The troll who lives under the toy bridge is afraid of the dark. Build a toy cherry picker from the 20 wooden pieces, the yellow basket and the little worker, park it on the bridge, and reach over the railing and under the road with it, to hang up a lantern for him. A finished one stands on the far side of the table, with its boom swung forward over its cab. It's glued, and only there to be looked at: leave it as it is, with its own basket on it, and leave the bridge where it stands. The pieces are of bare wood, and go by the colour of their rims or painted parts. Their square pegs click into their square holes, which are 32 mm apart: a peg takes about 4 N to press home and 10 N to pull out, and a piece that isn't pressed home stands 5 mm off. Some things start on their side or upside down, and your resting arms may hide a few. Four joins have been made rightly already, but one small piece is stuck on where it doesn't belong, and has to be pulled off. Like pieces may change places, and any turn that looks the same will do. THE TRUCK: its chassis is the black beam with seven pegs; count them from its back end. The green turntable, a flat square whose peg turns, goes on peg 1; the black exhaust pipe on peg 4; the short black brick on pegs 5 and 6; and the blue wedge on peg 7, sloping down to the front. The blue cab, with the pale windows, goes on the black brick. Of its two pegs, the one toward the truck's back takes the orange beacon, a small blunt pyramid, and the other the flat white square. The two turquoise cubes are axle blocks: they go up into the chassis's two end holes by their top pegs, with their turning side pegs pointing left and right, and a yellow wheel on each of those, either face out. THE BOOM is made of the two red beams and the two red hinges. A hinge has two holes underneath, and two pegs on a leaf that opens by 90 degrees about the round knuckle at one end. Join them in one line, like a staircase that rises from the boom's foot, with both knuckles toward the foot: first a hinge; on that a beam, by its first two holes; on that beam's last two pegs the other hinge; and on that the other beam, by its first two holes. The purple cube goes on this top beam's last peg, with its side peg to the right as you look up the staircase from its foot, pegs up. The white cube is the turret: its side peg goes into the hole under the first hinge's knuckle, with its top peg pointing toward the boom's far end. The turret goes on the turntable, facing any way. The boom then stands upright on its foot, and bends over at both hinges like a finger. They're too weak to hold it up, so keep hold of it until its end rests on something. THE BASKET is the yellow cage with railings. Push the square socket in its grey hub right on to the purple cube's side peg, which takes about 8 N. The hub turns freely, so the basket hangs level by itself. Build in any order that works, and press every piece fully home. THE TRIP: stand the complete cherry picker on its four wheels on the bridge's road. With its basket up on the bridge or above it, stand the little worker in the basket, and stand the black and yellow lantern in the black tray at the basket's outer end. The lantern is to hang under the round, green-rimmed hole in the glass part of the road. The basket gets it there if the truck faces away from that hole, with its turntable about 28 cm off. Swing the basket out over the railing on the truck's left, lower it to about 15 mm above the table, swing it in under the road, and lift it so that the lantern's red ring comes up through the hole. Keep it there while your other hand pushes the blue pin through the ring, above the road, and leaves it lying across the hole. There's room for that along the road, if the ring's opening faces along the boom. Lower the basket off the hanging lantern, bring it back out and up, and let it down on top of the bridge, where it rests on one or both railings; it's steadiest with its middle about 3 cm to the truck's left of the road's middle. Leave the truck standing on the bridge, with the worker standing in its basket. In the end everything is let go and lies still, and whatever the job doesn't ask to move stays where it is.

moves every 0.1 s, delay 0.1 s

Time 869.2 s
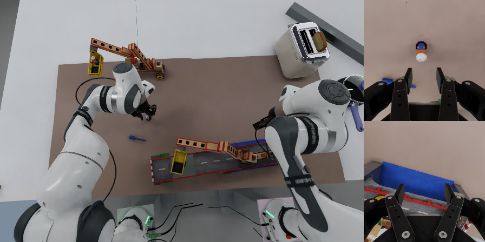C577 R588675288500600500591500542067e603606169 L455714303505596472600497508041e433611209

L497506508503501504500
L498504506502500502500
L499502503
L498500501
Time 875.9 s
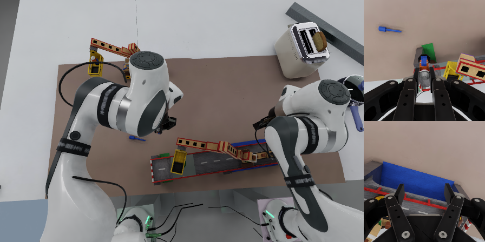C577 R588675288500600500591500542067e603606169 L480657275495597474599503490019e444600182

L536459456498506496490
L537476455498506496490
L531490462498504497490
L526510465497503497490
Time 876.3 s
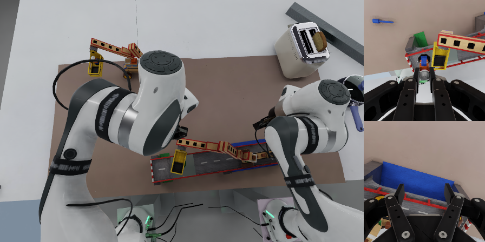C577 R588675288500600500591500542067e603606169 L488645266495597475599501484019e446599178

L522526467497503497490
L520537467497502497490
L518545471499502497490
L515546473
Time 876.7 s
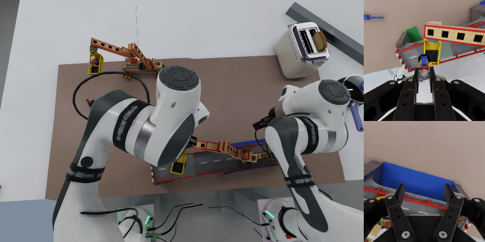C577 R588675288500600500591500542067e603606169 L496649259494596473598500479019e447599174

L511543475
L507532479
L504527482
L503523486500501497490
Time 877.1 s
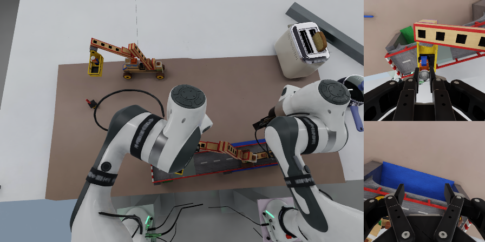C577 R588675288500600500591500542067e603606169 L499661255493596473598501478019e448598170

L503521487500501497490
L503520488500501496490
L504517488500501496490
L504514488501501496490
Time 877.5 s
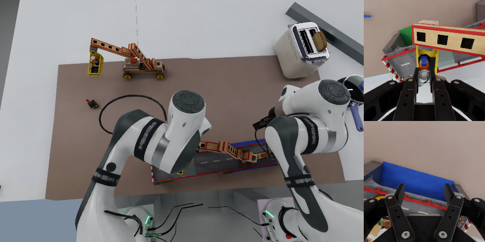C577 R588675288500600500591500542067e603606169 L499666255493596472598501479019e448598169

L503512488501501496490
L503512488501501496490
L503512488501501496490
L503511488500501497490
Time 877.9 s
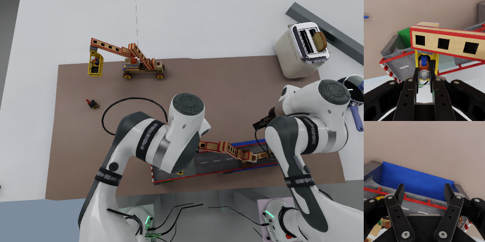C577 R588675288500600500591500542067e603606169 L499669255493596473598501479019e448598168

L503508489500501497490
L503506489500501496490
L503504490501501496490
L503504490501501496490
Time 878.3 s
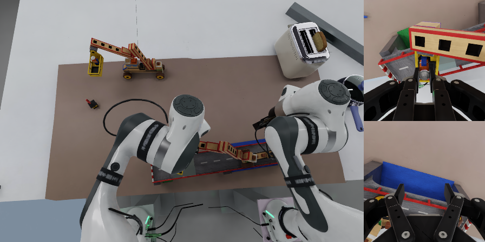C577 R588675288500600500591500542067e603606169 L499671254493596472598501478019e448598168

L503503490501501496490
L503503489500501496490
L501503490
L499502493
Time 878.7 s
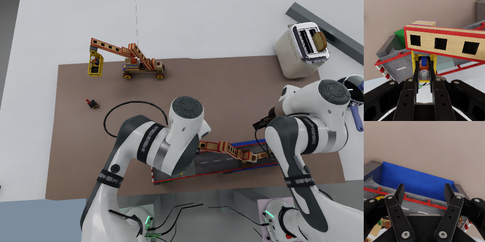C577 R588675288500600500591500542067e603606169 L500671253495596472597499478019e448598167

L498501497
L498500500
L499499502
L500500503
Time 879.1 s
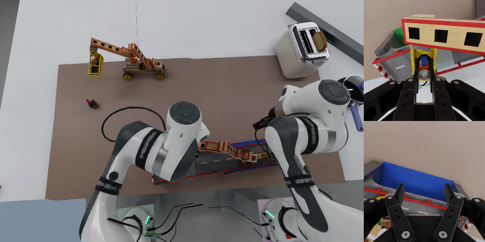C577 R588675288500600500591500542067e603606169 L499672251496596473597498477019e448598163

L501500502
L502500502
L503500501
L503500501
L503500501
L502500502
L502500502
L502500502
L502500502
L501500502
L501500502
L501500502
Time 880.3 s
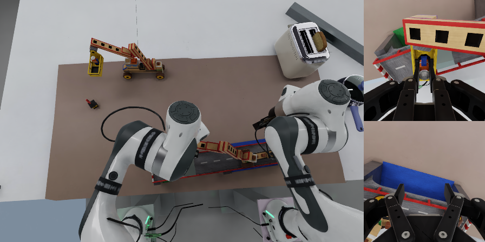C577 R588675288500600500591500542067e603606169 L499672251496596473597498477019e448598164

hold
hold
hold
hold
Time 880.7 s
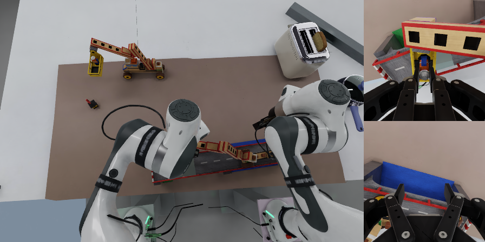C577 R588675288500600500591500542067e603606169 L500672252497596473597497477019e448598165

L499499498
L499499498
L499502498
L498505498499499502490
L498510497
L498515497
L497519497
L497520499
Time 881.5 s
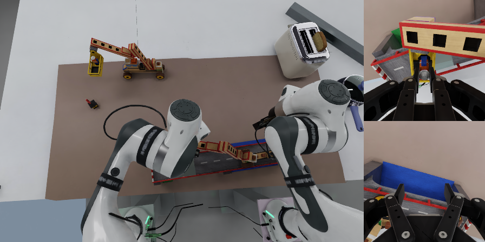C577 R588675288500600500591500542067e603606169 L500673252496596471597497478019e448598165

L497519500
L498518501
L498517501
L498516501
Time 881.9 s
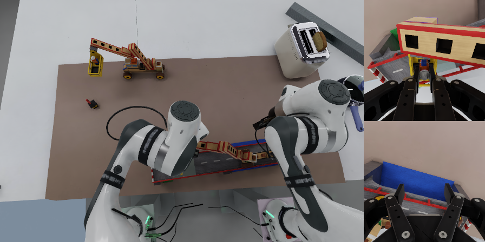C577 R588675288500600500591500542067e603606169 L500677251496595470597497478019e448598166

L498514501
L498513501
L498511501
L499509501
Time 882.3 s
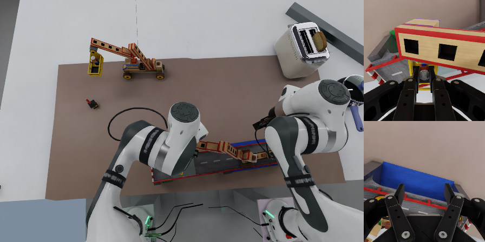C577 R588675288500600500591500542067e603606169 L500679251496595470598497478019e448598166

L499508501
L499507501
L499507501
L498507501
L498506500
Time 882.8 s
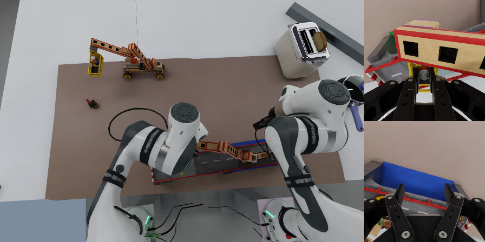C577 R588675288500600500591500542067e603606169 L500680251496595471598497478019e448598166

L498503499
L498501499
L498501499501500501515
L498501499501500501515
